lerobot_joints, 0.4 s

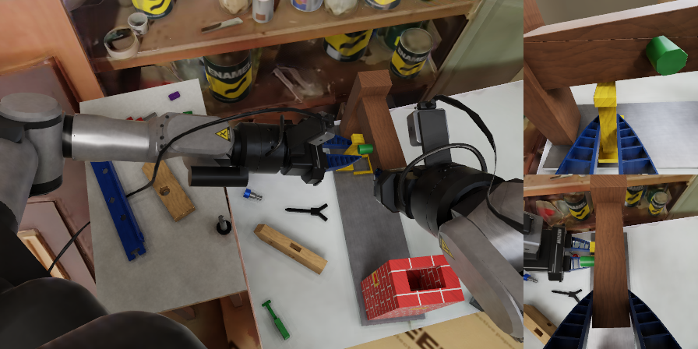R joints 67 -167 -77 -96 82 -32 110, 490 16 168, 38 46 -80, 76 -65 -1, 40. L joints -34 54 -51 -91 -42 2 -5, 531 105 59, 73 -61 -30, -65 -76 -1, 18. Camera 152 -21 775, 29 28 -91, 69 -72 0
{"right_j1.pos": 67.4, "right_j2.pos": -167.2, "right_j3.pos": -77.0, "right_j4.pos": -96.0, "right_j5.pos": 81.9, "right_j6.pos": -31.9, "right_j7.pos": 109.6, "right_grip.pos": 39, "left_j1.pos": -33.7, "left_j2.pos": 54.0, "left_j3.pos": -50.8, "left_j4.pos": -90.7, "left_j5.pos": -41.9, "left_j6.pos": 1.6, "left_j7.pos": -5.5, "left_grip.pos": 18}

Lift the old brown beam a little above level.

{"right_j1.pos": 67.4, "right_j2.pos": -167.2, "right_j3.pos": -77.0, "right_j4.pos": -96.0, "right_j5.pos": 81.9, "right_j6.pos": -31.9, "right_j7.pos": 109.6, "right_grip.pos": 0, "left_j1.pos": -35.2, "left_j2.pos": 52.9, "left_j3.pos": -51.5, "left_j4.pos": -89.2, "left_j5.pos": -41.8, "left_j6.pos": 1.5, "left_j7.pos": -5.5, "left_grip.pos": 0}
